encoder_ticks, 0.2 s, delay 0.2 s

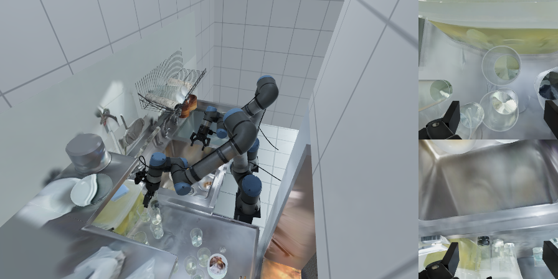R joints -85 -81 -143 -21 130 125, 387 -115 542, 27 67 -69, -93 38 0, 88. L joints -63 -99 -110 -40 96 29, 575 357 549, 26 24 -94, 0 -97 -25, 87. Camera 145 985 1604, 10 -75 -66, -99 -13 0
1076,1125,419,1814,3527,3472,88,1328,920,791,1589,3141,2373,87

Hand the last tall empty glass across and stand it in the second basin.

1076,1125,419,1814,3527,3472,87,1380,897,785,1651,3178,2254,88
